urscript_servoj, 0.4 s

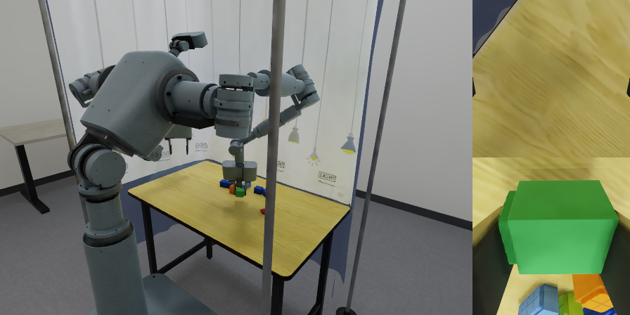R joints 39 92 -37 -96 -125 -51 83, 422 -61 52, 25 17 -95, -56 83 0, 42. L joints -156 -98 93 -111 10 132 -42, 448 423 145, -1 1 -100, 68 -74 -1, 88. Camera -547 -847 686, 72 60 -34, 64 -77 0
servoj([0.6775, 1.6011, -0.6398, -1.6719, -2.1733, -0.8821, 1.4460]) # right
rq_move(132) # right
servoj([-2.7240, -1.7139, 1.6275, -1.9346, 0.1709, 2.2959, -0.7296]) # left
rq_move(0) # left

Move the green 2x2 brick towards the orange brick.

servoj([0.6235, 1.6222, -0.7007, -1.6480, -2.2518, -0.8398, 1.4747]) # right
rq_move(152) # right
servoj([-2.7246, -1.7176, 1.6322, -1.9325, 0.1730, 2.2951, -0.7322]) # left
rq_move(3) # left
